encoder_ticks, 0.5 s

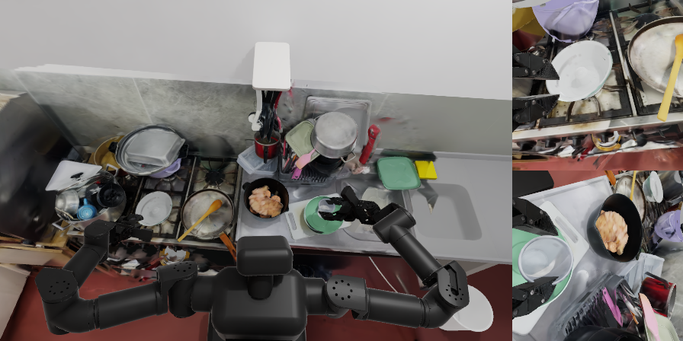R joints -88 -98 93 -125 -63 29 34, 419 -278 154, 39 60 -70, 84 -54 1, 64. L joints -48 118 -76 -116 -5 -5 -23, 337 548 90, 52 1 -85, -84 19 -51, 24. Camera -154 10 1321, 54 2 -84, 4 -100 1
1051,929,3104,625,1333,2377,2431,64,1503,3394,1179,723,1990,1994,1792,24

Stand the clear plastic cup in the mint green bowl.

1080,946,3145,648,1355,2322,2406,61,1503,3394,1179,723,1990,1994,1792,25
